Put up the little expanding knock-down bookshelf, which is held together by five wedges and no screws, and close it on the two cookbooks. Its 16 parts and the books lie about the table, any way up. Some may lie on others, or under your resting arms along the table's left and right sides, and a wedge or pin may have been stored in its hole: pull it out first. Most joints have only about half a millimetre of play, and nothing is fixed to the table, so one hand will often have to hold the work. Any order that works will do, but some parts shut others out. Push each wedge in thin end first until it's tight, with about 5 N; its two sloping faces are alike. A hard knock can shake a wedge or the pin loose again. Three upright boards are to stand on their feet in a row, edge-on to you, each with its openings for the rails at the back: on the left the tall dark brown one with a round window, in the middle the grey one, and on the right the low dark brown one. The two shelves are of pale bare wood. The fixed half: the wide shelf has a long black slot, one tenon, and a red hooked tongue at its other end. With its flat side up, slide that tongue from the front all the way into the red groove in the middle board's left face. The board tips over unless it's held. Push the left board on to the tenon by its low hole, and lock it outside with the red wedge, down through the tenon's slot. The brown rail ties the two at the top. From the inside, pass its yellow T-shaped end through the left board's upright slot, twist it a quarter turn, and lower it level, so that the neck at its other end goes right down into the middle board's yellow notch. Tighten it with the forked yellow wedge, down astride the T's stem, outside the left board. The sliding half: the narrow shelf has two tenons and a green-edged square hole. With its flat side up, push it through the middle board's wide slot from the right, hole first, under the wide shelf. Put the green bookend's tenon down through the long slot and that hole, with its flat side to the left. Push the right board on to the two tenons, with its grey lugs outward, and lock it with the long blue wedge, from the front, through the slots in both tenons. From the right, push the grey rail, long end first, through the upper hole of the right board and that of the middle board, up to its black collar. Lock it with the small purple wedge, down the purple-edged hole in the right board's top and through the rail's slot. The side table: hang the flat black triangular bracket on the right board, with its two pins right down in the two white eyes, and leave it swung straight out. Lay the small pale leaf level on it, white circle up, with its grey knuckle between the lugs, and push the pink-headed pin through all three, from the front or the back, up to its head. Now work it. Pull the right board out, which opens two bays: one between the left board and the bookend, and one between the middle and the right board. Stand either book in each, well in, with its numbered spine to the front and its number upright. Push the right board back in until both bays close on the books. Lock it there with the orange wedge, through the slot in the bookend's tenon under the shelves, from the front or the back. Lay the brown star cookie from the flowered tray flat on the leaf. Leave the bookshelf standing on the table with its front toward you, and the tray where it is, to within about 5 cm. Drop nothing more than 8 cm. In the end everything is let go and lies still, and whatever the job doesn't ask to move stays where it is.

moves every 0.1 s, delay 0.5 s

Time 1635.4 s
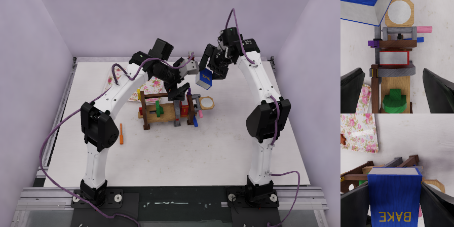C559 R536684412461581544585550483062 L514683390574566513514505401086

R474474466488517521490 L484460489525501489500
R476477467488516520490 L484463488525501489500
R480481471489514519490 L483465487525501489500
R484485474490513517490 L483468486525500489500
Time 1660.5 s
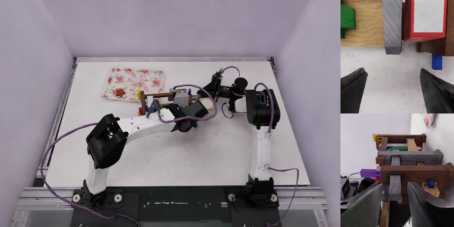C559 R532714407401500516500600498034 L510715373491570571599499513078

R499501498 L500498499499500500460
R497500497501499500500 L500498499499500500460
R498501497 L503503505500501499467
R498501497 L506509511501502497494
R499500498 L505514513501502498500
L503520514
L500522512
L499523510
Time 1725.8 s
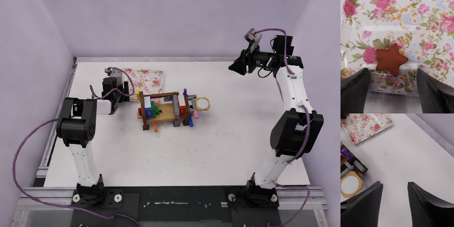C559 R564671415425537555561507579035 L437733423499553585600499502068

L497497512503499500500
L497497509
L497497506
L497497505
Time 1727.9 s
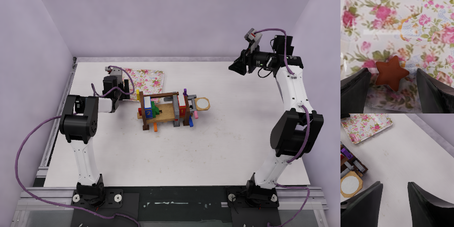C559 R564671415425537555561507579035 L437734427499551586600499502057

hold
hold
hold
hold
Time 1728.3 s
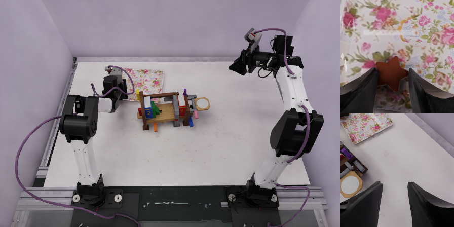C559 R564671415425537555561507579035 L437734427499550586600499502045

L500496496498500500490
L500492494496500500490
L500480490495502500490
L501467487494503500490
L504449484495505500490
L507434485497506500490
L514427484499507500490
L518428482498507500490
L527436479497507501490
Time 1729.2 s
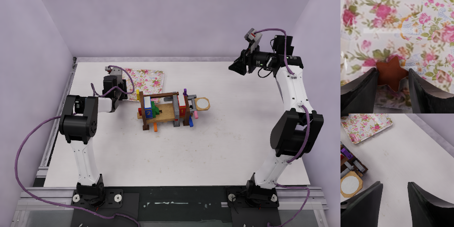C559 R564671415425537555561507579035 L437733426499553585600499502045

L534443477496508501490
L543450475496508501490
L544453474496507501490
L546457475497505501490
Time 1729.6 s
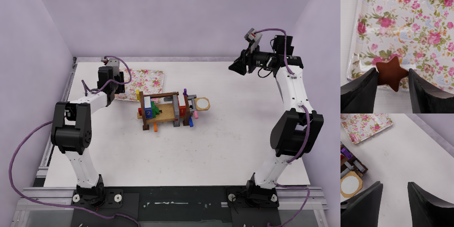C559 R564671415425537555561507579035 L437715424500552585600498500045

L547459475498504500490
L546466476499503500490
L543472476
L536477479499501500490
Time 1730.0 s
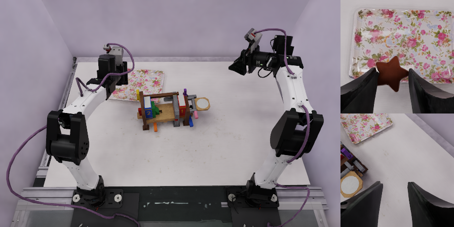C559 R564671415425537555561507579035 L447696420507551586600499493045

L536479480500500499490
L537482482500501499490
L538484483
L541487483500501499490
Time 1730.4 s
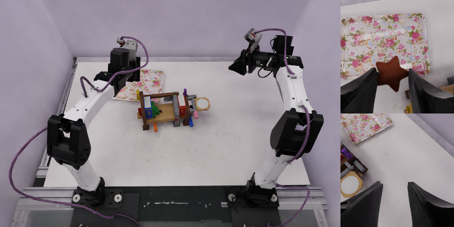C559 R564671415425537555561507579035 L463685416513551585599500485045

L541493485499501499490
L541502485498501500490
L542507485497501501490
L543507485498501501490
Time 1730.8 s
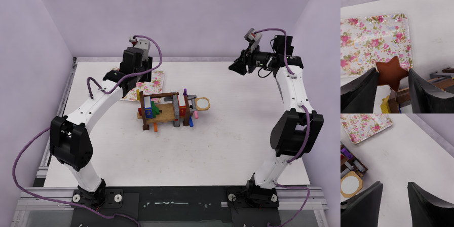C559 R564671415425537555561507579035 L475680412516550585598500482045

L542505485498502501490
L542506486499502500490
L541507486499502500490
L539508486
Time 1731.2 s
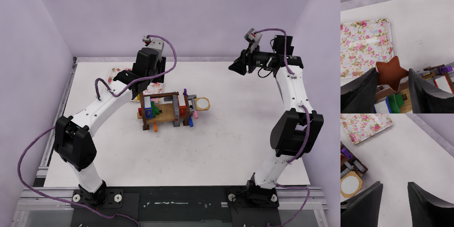C559 R564671415425537555561507579035 L489676408520548585597498478045

L541509486499502500490
L542510486499502500490
L537510488499502500490
L537512488500502500490
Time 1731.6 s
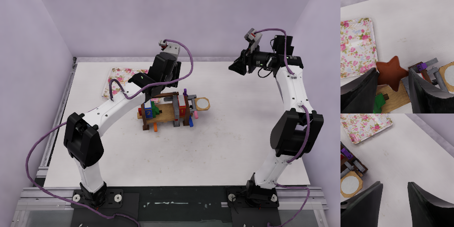C559 R564671415425537555561507579035 L503678404524549584596499473045

L538514487500503499490
L532510490
L535510490501503498490
L533509492502503498490
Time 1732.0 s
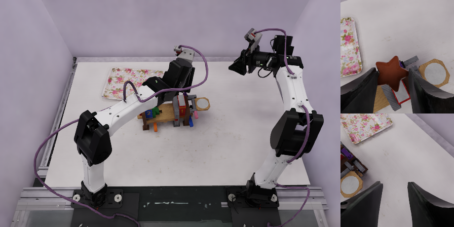C559 R564671415425537555561507579035 L516681400528549582595498469045

L528506494502503498490
L524510493501503498490
L520510494501502498490
L518509494501502498490
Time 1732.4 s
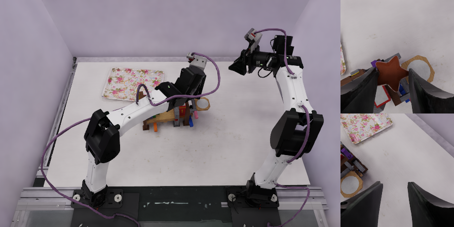C559 R564671415425537555561507579035 L527687396532551580593499464045

L515510494500502499490
L512513494
L509515494499502501490
L507516494
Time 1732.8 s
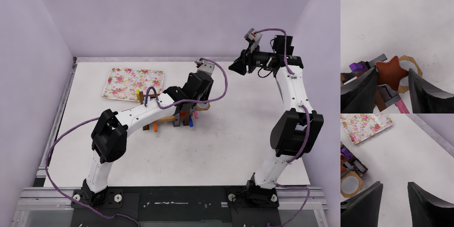C559 R564671415425537555561507579035 L533691395534550579592499461045

L507518493499503502490
L506522492498503502490
L506524491498503503490
L506521491497503503490
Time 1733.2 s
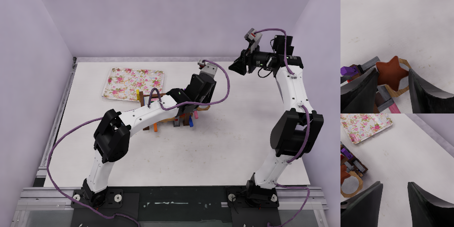C559 R564671415425537555561507579035 L536692395536548580591498460045

L506518491498503503490
L505515491498503503490
L504513492498503502490
L504514492498503503490
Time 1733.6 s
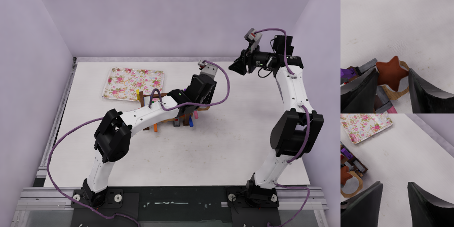C559 R564671415425537555561507579035 L537693395537547580591497459045

L503514491498503503490
L503512492498502503490
L502509494498502503490
L501505498
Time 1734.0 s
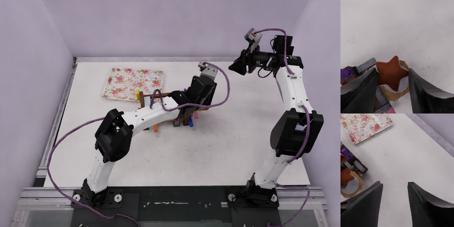C559 R564671415425537555561507579035 L538694395537547580591497459045

L499502500
L497500501
L498499501
L498498501
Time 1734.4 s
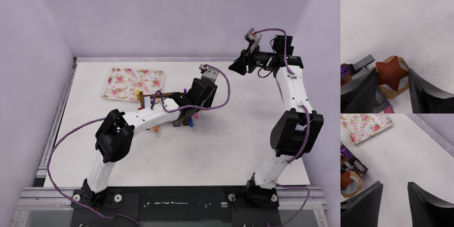C559 R564671415425537555561507579035 L539697394538549579591498458045

L499498500
L500497500
L501496501
L501496501
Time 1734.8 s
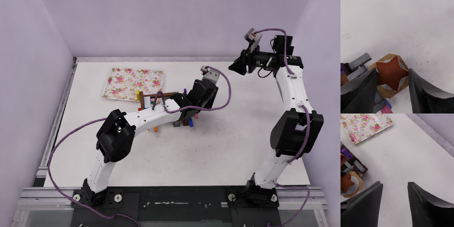C559 R564671415425537555561507579035 L539698393538550578590499456045

L501495501
L502501501
L501505502
L501508502500500500490
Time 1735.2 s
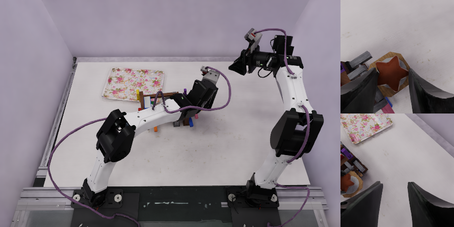C559 R564671415425537555561507579035 L539699392538551577590499456045

L501511502
L501514501
L500516501500500501490
L500514500
L499516500
L498517499
L498516500
L498514499
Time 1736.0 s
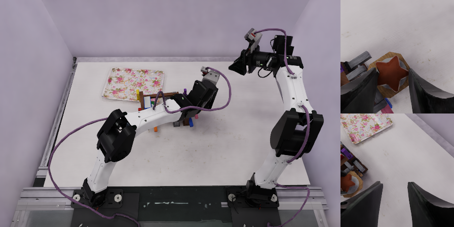C559 R564671415425537555561507579035 L539700393538551577590499456045

L499511500
L499510500
L498510500
L498510500
